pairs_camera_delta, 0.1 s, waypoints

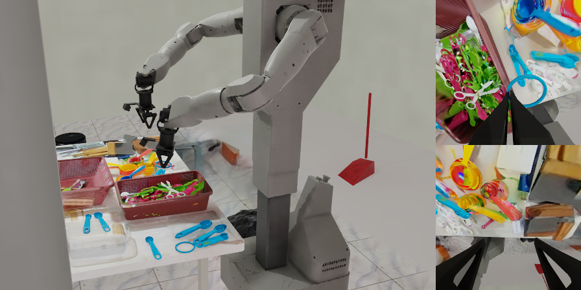R -335 -102 2300, 0 94 35, -37 -32 87, 89. L -221 82 1986, -15 93 34, 5 -33 94, 4. Base. Head 9 54. Camera 884, 0 -94 -34

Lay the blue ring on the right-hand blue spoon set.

R: position x=+0 y=+0 z=+1 rotation rx=+0.1 ry=+0.2 rz=+0.1 | L: position x=-15 y=-22 z=+54 grip=-4 | base forward=+0 left=+0 turn_left=+0.0
